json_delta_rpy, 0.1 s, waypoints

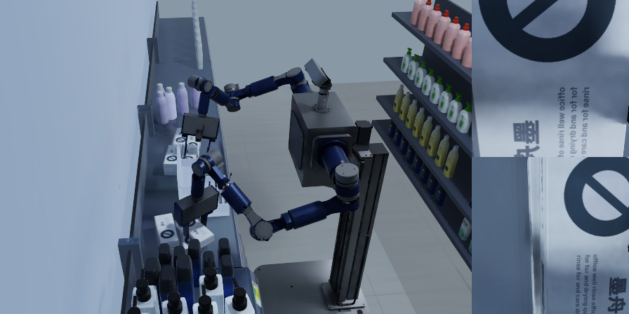R 491 -155 73, 20 24 -95, 98 -11 17, 86. L 511 293 47, 9 -14 -99, -84 -54 0, 66. Camera 490 1562 1227, -8 -82 -56, -99 10 0

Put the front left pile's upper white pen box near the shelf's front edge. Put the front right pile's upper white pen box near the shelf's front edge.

{"right": {"position": {"x": -0.1, "y": 0.0, "z": -3.2}, "rotation": {"roll": -0.1, "pitch": -0.1, "yaw": 0.2}}, "left": {"position": {"x": -0.1, "y": -0.5, "z": 0.3}, "rotation": {"roll": 0.1, "pitch": -0.5, "yaw": 0.0}, "grip": 0.59}}
